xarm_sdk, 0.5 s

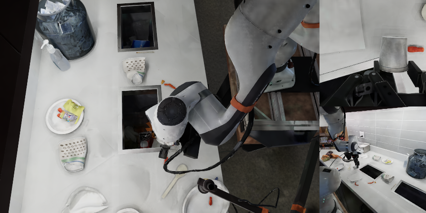R 406 323 60, 1 1 -100, 25 97 1, 48. Camera 431 499 904, 0 -36 -93, -100 0 0
arm.set_servo_cartesian([406.5, 323.5, 60.1, 179.1, 0.3, 165.7])
arm.set_gripper_position(463)

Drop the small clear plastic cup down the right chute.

arm.set_servo_cartesian([392.2, 312.1, 73.0, 179.9, -0.4, 165.5])
arm.set_gripper_position(456)
